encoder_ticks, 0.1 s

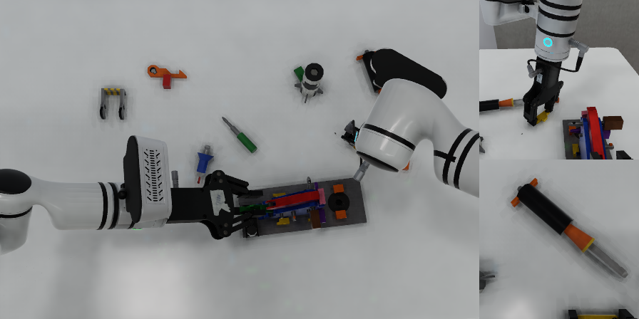R joints 67 106 -153 -50 60 61 95, 399 -157 16, 19 -15 -97, -58 -82 1, 45. L joints -42 -91 -19 -45 8 -55 131, 307 33 99, 5 -87 -49, -100 -6 0, 20. Camera 168 60 929, 24 -1 -97, -6 -100 0
2808,3255,310,1475,2728,2746,3133,45,1571,1008,1833,1536,2140,1422,3537,20

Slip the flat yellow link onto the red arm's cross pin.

2807,3250,310,1468,2729,2748,3134,0,1571,1008,1833,1536,2140,1422,3537,20
